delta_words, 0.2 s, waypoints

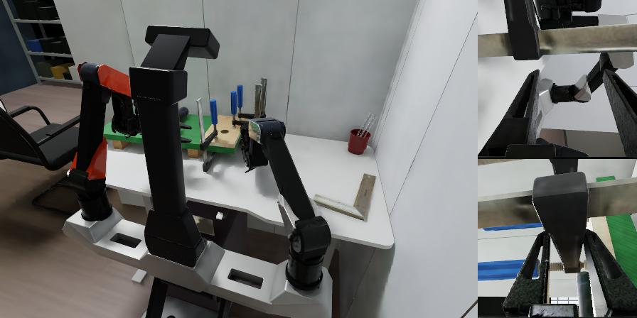R 41 495 1009, 2 -6 100, -11 99 6, 26. L -185 443 838, 99 14 -8, 13 -98 -15, 52. Camera 610, 0 55 84, 100 1 0

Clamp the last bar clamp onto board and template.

R right 5 down 42 near 5 tipnear 6 cw 1 tipright 1 open 39 L right 0 open 2
